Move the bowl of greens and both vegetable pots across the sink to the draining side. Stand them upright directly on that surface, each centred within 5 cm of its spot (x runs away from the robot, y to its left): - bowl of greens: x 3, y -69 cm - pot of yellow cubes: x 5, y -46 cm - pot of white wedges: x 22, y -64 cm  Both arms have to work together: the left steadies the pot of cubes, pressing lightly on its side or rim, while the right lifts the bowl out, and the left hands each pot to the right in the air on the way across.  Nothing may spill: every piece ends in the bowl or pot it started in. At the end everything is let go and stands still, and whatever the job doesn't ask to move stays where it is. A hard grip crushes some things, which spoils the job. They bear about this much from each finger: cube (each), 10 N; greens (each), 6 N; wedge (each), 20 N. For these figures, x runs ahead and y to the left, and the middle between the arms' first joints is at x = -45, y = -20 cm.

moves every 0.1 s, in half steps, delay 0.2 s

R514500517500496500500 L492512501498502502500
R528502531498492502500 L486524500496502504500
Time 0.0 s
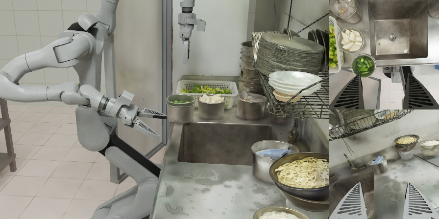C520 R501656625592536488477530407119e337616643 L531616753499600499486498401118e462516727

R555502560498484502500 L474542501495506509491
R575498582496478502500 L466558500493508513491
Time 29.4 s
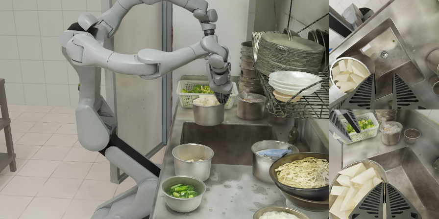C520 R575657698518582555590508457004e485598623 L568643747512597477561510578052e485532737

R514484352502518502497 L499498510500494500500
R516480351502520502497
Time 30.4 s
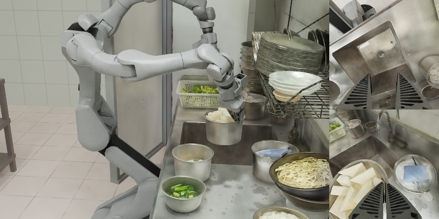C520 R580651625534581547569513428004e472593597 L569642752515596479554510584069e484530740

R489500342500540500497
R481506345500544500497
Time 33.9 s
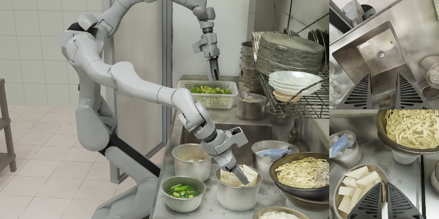C520 R574678555556581519515513402012e465603594 L569642752515597479553510584069e484530740

R460450488498500500536
R467464494500500500523
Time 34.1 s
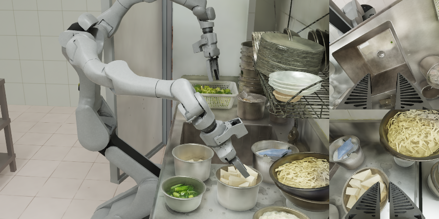C520 R573670555556580519516513402030e461601590 L569642752515597479553510584069e484530740

R477488492498500502512
R491496495
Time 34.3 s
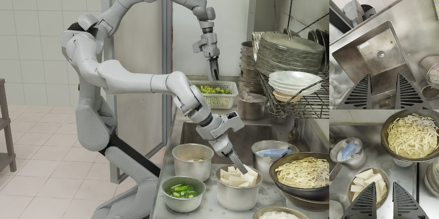C520 R570665554556580520516513402052e456600586 L569642752515597479553510584069e484530740

hold
hold
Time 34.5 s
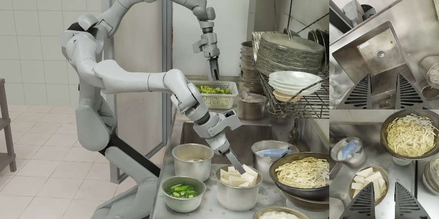C520 R568664553556581519515512402058e454600585 L569642752515597479553510584069e484530740

hold
hold
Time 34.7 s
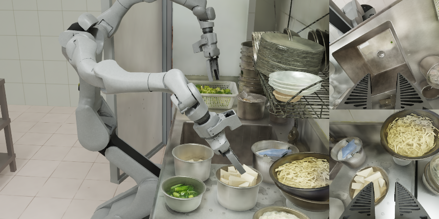C520 R568664553556581519515512402058e454600585 L569642752515597479553510584069e484530740

hold
hold
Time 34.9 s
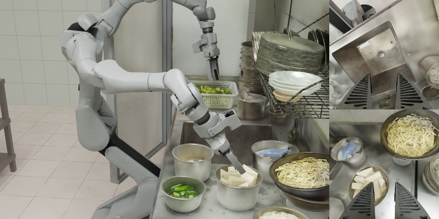C520 R568664553556581519515512402058e454600585 L569642752515597479553510584069e484530740

hold
hold
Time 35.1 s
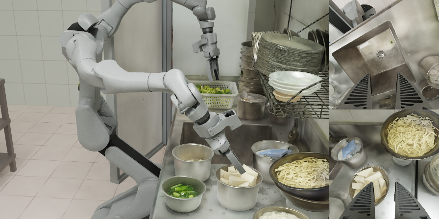C520 R568664554556581519516513402058e454600585 L569642752515597479553510584069e484530740

hold
hold
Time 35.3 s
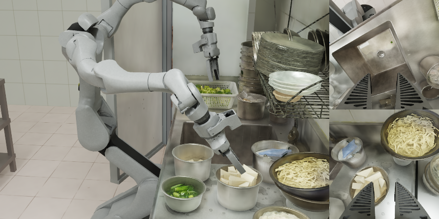C520 R568664554556581519516513402058e454600585 L569642752515597479553510584069e484530740

hold
hold
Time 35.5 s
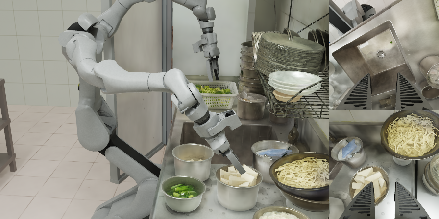C520 R568664554556581519516512402058e454600585 L569642752515597479553510584069e484530740

done
